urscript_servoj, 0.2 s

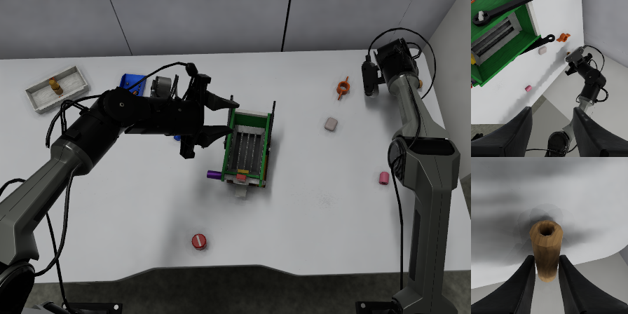R joints -4 152 -134 -36 63 -81, 571 -438 29, 22 -49 -84, 97 5 23, 22. L joints -22 94 -73 -54 44 -43, 348 20 256, 33 -76 -56, 66 -24 71, 42. Camera 9 2 853, 40 0 -92, -1 -100 -1
servoj([-0.0693, 2.6444, -2.3310, -0.6313, 1.0917, -1.4107]) # right
rq_move(199) # right
servoj([-0.3876, 1.6407, -1.2809, -0.9430, 0.7737, -0.7468]) # left
rq_move(149) # left

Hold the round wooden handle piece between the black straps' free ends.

servoj([-0.0509, 2.5705, -2.3248, -0.5603, 1.1279, -1.3222]) # right
rq_move(255) # right
